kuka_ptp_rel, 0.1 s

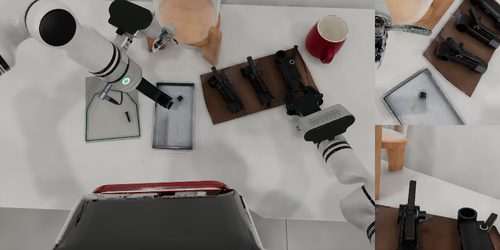R joints -2 113 -101 -47 156 25 -153, 431 -291 23, 87 17 -47, 29 -93 20, 30. L joints -60 -93 130 67 -88 -66 -4, 355 26 137, -3 -43 -90, -60 -72 36, 2. Camera 105 -15 796, 29 0 -96, -1 -100 0

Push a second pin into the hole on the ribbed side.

R: PTP_REL {A1 -0.18, A2 -0.27, A3 -0.04, A4 -0.02, A5 0.04, A6 0.35, A7 0.15}
R: GRIP(0.0)
L: GRIP(1.9)
